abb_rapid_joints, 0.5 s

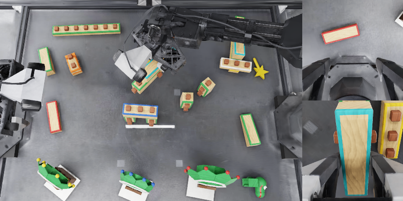R joints -20 27 -10 -2 74 -67, 167 -20 101, -1 -3 -100, 67 74 -2, 31. L joints -1 -39 40 0 81 0, -1 276 213, -1 -13 -99, -100 0 1, 56. Camera -156 -1 806, 29 0 -96, 0 -100 0
T_ROB_R: MoveAbsJ [-20.2,27.1,-10.3,-1.6,74.4,-67.1], vmax, fine, tool0;
T_ROB_R: g_MoveTo 31.1;
T_ROB_L: MoveAbsJ [-0.6,-38.9,40.3,-0.1,80.6,0.2], vmax, fine, tool0;
T_ROB_L: g_MoveTo 56.1;

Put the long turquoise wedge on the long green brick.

T_ROB_R: MoveAbsJ [-22.6,32.5,-19.3,-1.6,77.9,-69.5], vmax, fine, tool0;
T_ROB_R: g_MoveTo 0.0;
T_ROB_L: g_MoveTo 56.8;
